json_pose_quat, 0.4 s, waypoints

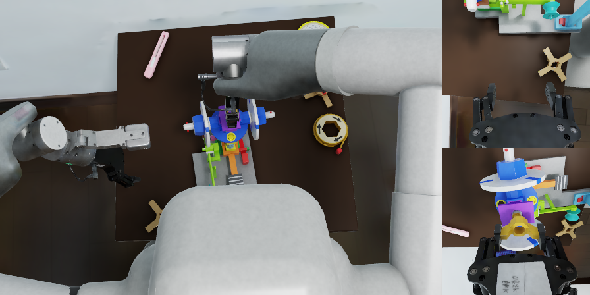R 401 -9 240, 0 0 -100, -100 -1 0, 47. L 308 201 193, 7 -49 -87, -99 -13 -1, 67. Camera 10 23 1291, 28 -1 -96, -3 -100 0
{"right": {"position": [0.401, -0.009, 0.240], "rotation": [0.002, -0.712, 0.703, -0.001], "gripper": 0.047}, "left": {"position": [0.308, 0.201, 0.193], "rotation": [0.166, 0.725, -0.640, 0.194], "gripper": 0.067}}

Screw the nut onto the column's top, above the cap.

{"right": {"position": [0.403, -0.003, 0.234], "rotation": [0.004, -0.712, 0.702, 0.001], "gripper": 0.034}, "left": {"gripper": 0.068}}
